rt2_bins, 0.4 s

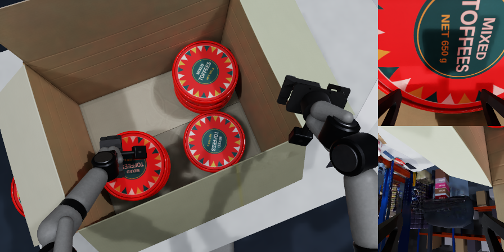R 550 -273 627, 68 -18 -71, 24 97 -1, 89. L 424 255 233, -4 10 -99, -99 -11 3, 89. Camera 320 5 1356, 19 0 -98, -2 -100 0

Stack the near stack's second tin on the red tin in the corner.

0 128 128 128 128 128 128 0 104 156 128 142 128 152 1
